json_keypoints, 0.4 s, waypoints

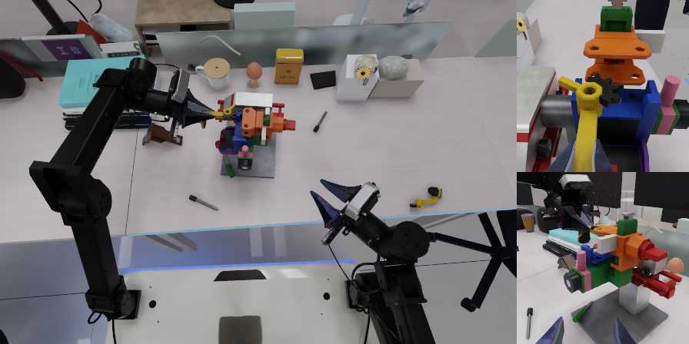R 219 -177 246, 70 71 1, 71 -70 -3, 34. L 432 69 230, -10 -96 -25, -99 10 1, 12. Camera 32 -29 793, 39 -3 -92, -4 -100 1
{"right": {"points": [134.5, -262.0, 245.2, 199.9, -157.9, 246.7, 238.2, -195.9, 245.1]}, "left": {"points": [443.8, 184.7, 259.8, 416.2, 70.6, 230.0, 447.9, 67.5, 229.8]}}

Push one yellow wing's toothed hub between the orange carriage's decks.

{"right": {"points": [134.4, -262.2, 246.5, 199.1, -157.6, 247.6, 238.0, -195.9, 245.6]}, "left": {"points": [441.1, 176.7, 267.6, 420.4, 62.5, 235.8, 440.3, 60.6, 235.8]}}
